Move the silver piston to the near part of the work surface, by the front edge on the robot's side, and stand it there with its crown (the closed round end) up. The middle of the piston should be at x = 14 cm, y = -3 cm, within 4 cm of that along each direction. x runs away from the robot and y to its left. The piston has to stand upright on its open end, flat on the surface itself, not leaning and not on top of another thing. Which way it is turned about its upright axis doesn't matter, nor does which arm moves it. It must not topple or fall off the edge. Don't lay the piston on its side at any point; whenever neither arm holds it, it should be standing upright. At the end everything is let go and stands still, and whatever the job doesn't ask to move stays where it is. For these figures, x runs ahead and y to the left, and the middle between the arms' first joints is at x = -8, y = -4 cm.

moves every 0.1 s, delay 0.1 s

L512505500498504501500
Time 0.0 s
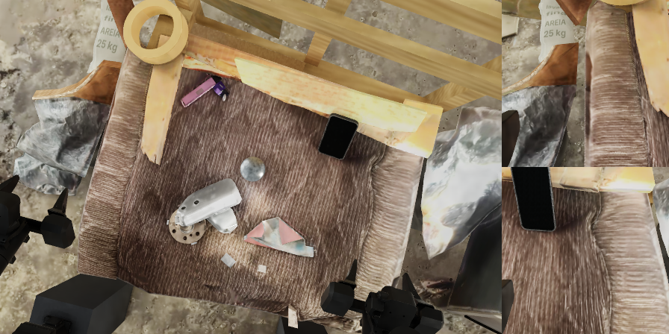C588 R557694214520564574596501473087 L407691252519564574597501474087

L525510501497508502500
L542518501496510503500
L551521501496510503500
L556523502496510503500
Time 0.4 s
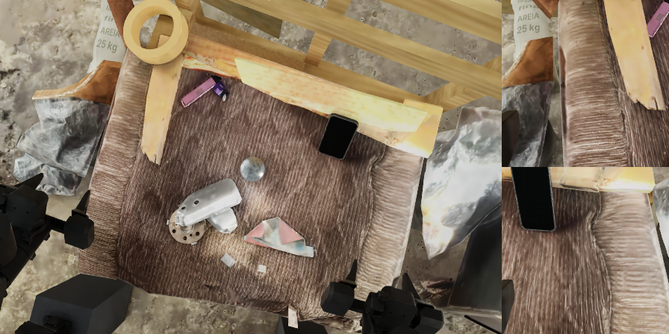C588 R557694214520565574596501473086 L419696252524568569593503464087

L555523502496509502500
L555523503496509502500
L555524503496509502500
L555524503496510503500
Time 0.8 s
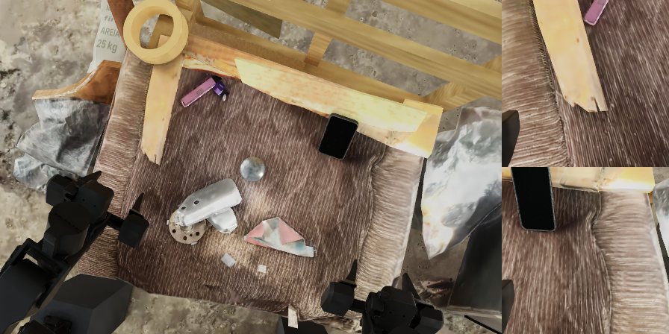C588 R557694214520565574596501473086 L441707253530573561588504452087

L555525503496510503500
L555526503495510503500
L554526504495509502500
L554526504496509502500
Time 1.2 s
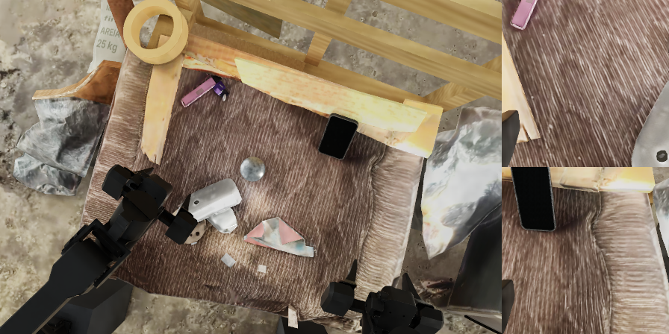C588 R557694214520565574596501473086 L460716253534578553581505442087

L554528504496510502500
L553530505496510502500
L552530506496510502500
L540528507496510502500
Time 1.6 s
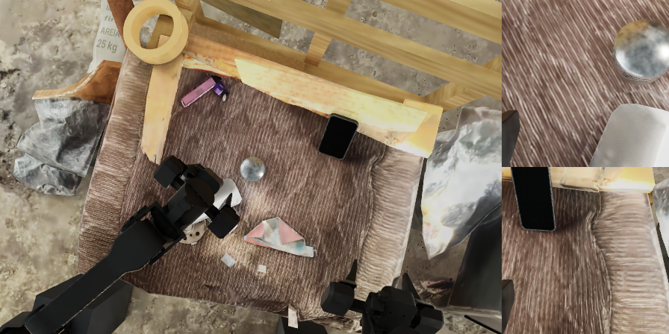C588 R557694214520565574596501473086 L484730255538582542572503431087

L529524507495510502500
L513513505497506502500
L505504501
hold
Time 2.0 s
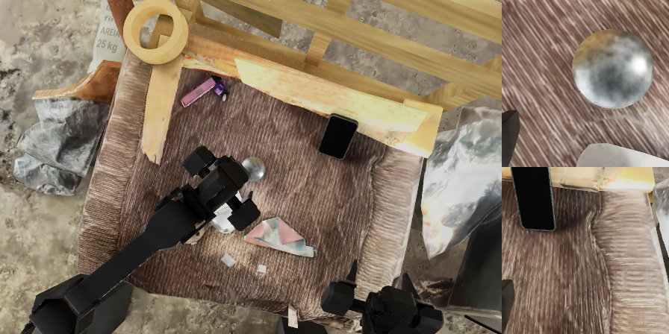C588 R557694214520565574596501473086 L493739256539586534564501423087

hold
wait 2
L507509504
L513519507
L517526509
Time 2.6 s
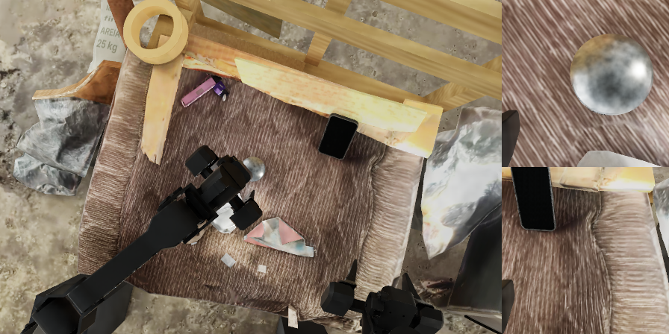C588 R557694214520565574596501473086 L495741257539586534564501423087

L517529510
L515524510
L512519509500500499500
L508512505
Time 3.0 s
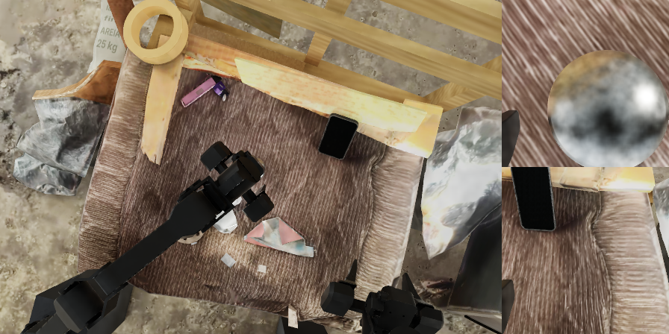C588 R557694214520565574596501473086 L501751260539586534564501423087

L504509504
L502503503501500499460
L501502501500500500460
L500500500500500500460
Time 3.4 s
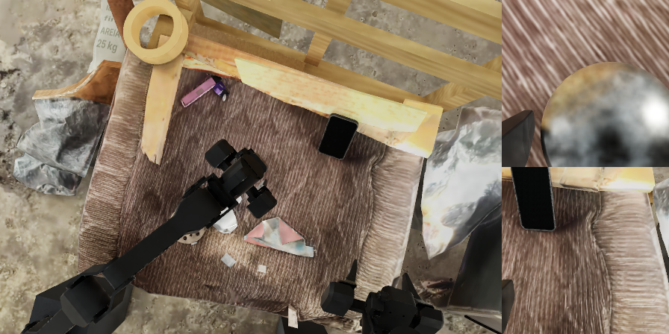C588 R557694214520565574596501473086 L503755262539585534564501423063

L500499500500500500460
L500499500500500500460
L500499500500500500460
L500500500500500500460
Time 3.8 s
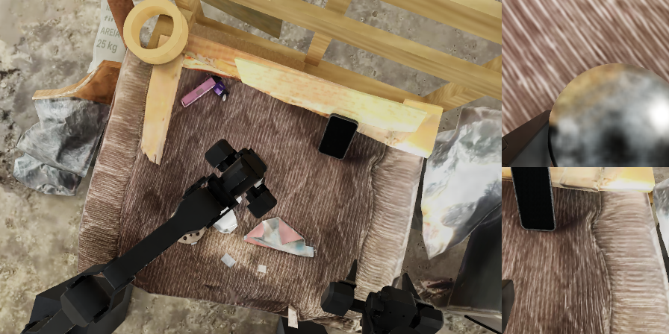C588 R557694214520565574596501473086 L503755262539585534564501423051

hold
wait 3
L501487500
L502474501
L500458499
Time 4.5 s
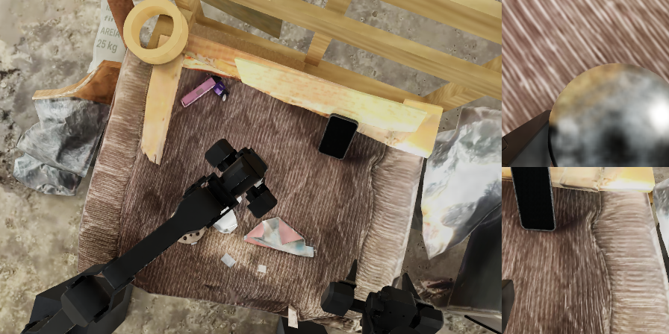C588 R557694214520565574596501473086 L503752262539586534564501423051

L499449496
L492451480500502500490
L486457468500503500490
L479474456500504500490
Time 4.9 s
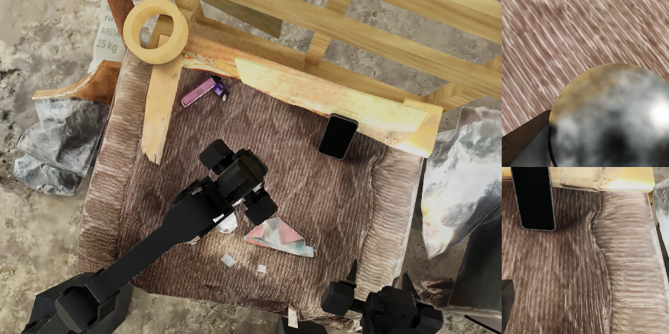C588 R557694214520565574596501473086 L501734258540586533563501422051

L475486450500504500490
L473497447500504499490
L474504448500503500490
L473510448500503500490
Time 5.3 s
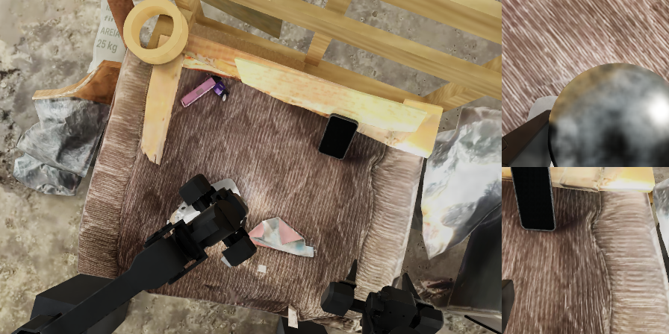C588 R557694214520565574596501473086 L492728238542585531558501419051

L473514448500504500490
L474519450500504500490
L475524452500504500490
L477531456500504500490
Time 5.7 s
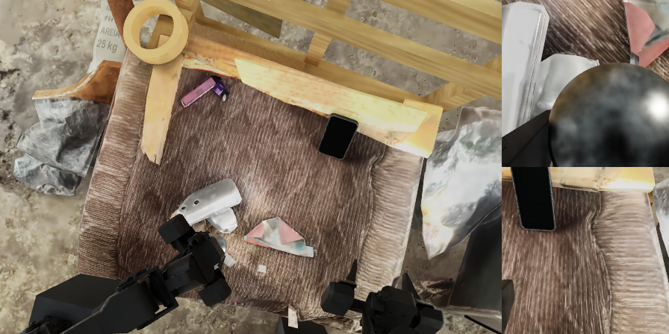C588 R557694214520565574596501473086 L482732220543585529555501416051

L478536459500503500490
L484538470
L489537479500501500490
L494528490
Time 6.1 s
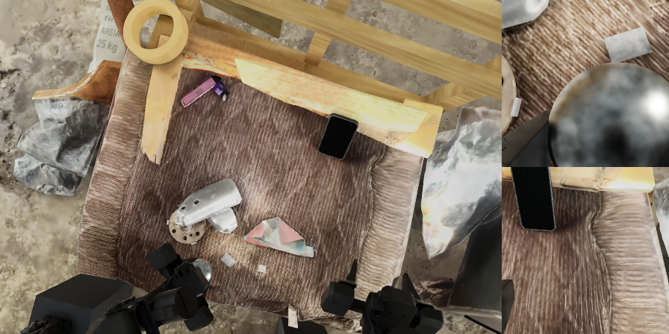C588 R557694214520565574596501473086 L472747203545585528551501414051

L497522495
L500513498
L499509499
L500504500
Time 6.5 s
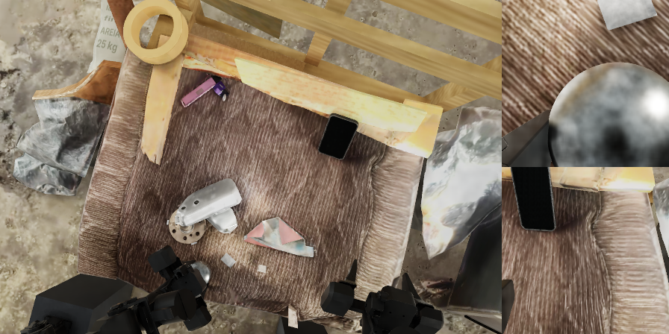C588 R557694214520565574596501473086 L471754201545585528551501414051

hold
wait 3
L500501500
L500504500
L500503500
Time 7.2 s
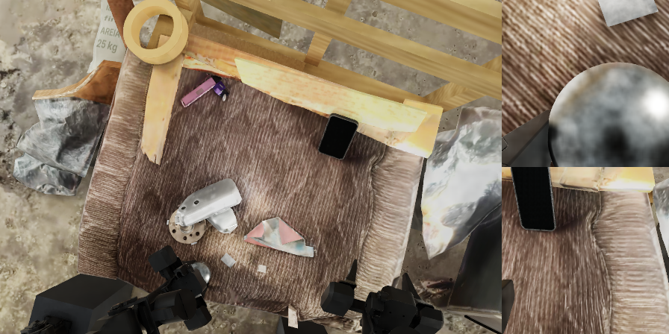C588 R557694214520565574596501473086 L471755201546585528551501414051

L499504500
L500500500
L500500500
hold
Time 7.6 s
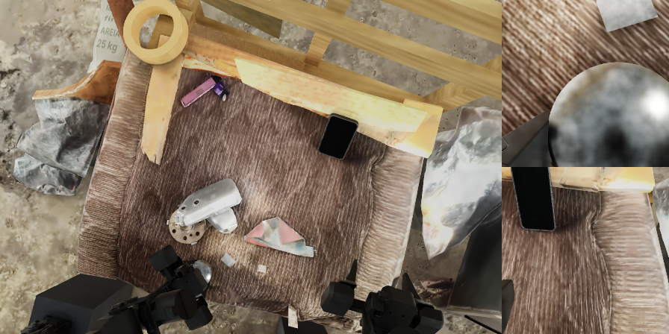C588 R557694214520565574596501473086 L472755202546584528551501414051

hold
hold
L499501499500500500535
L499502500500500500535
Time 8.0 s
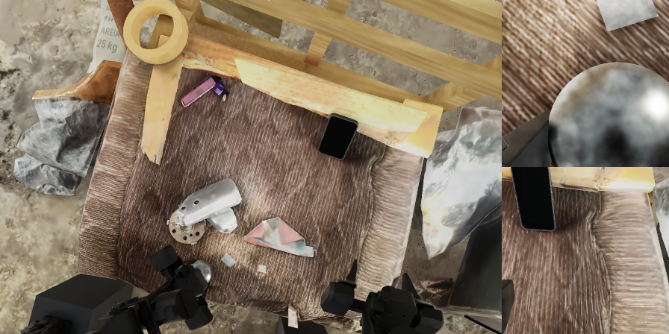C588 R557694214520565574596501473086 L472755202546584528551501414052

L500501500500500500533
L500500500500500500512
hold
hold
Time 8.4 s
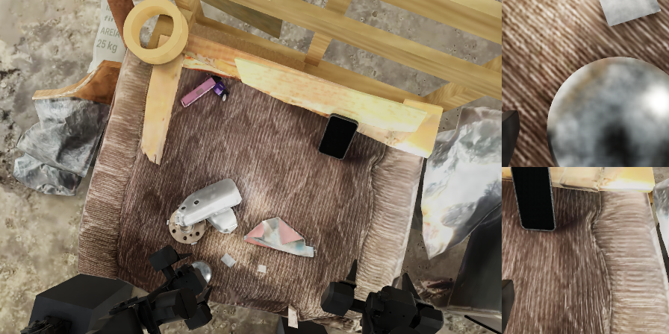C588 R557694214520565574596501473086 L471756201545585528551501414087

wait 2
L495491497
L490482494
L483470490
L479462487
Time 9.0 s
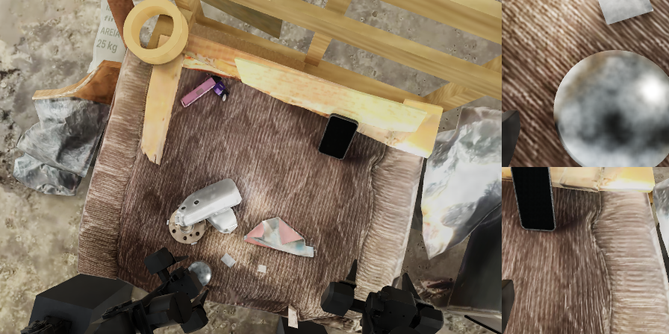C588 R557694214520565574596501473086 L469751200546585528551501414086

L480462487
L482467488
L490482494
L497493499
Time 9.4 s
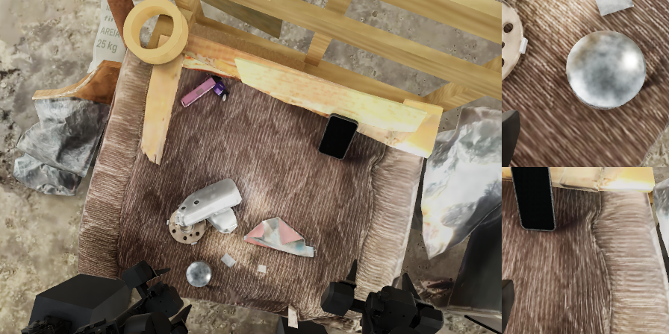C588 R557694214520565574596501473086 L461737196545585528551501414086

hold
hold
hold
hold
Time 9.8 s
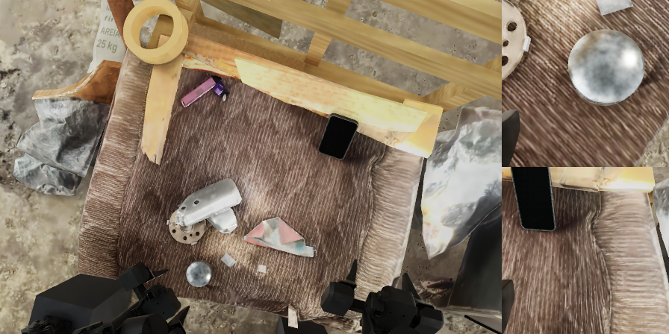C588 R557694214520565574596501473086 L461736196546585528551501414086

hold
hold
hold
hold
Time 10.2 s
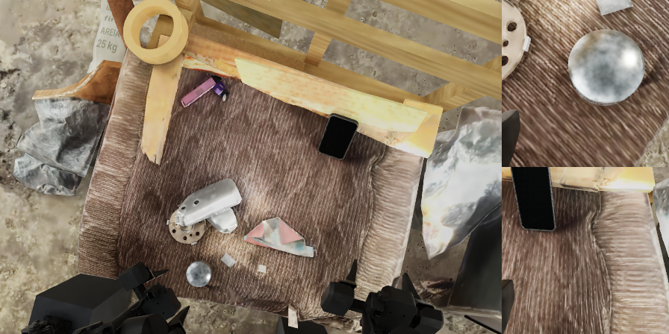C588 R557694214520565574596501473086 L461736196546585528551501414086

hold
hold
hold
hold
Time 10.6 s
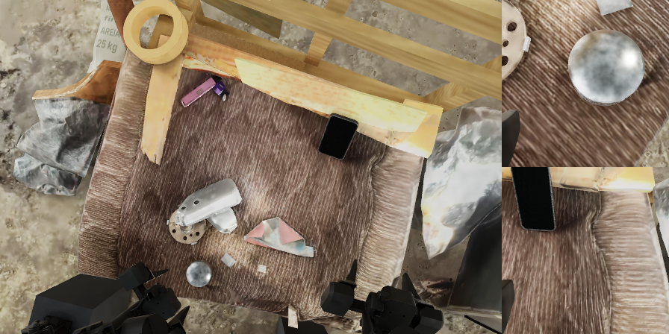C588 R557694214520565574596501473086 L461736196546585528551501414086

hold
hold
hold
hold
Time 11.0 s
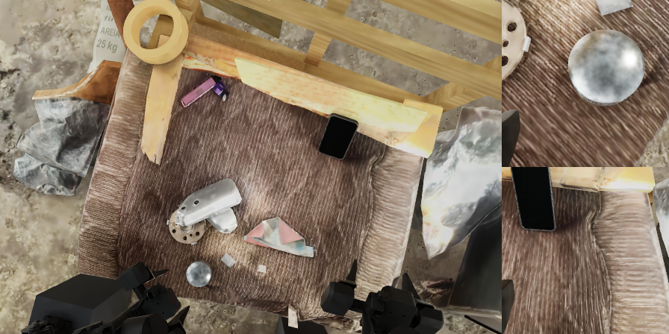C588 R557694214520565574596501473086 L461736196546585528551501414086

done
